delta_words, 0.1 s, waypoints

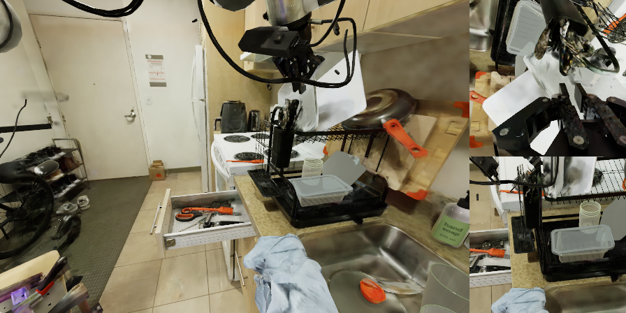R 173 -7 508, 37 79 49, -59 -21 78, 15. Camera 432, 0 35 93, 100 -1 0

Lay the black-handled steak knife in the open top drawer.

R right 3 away 2 tipaway 0 open 1
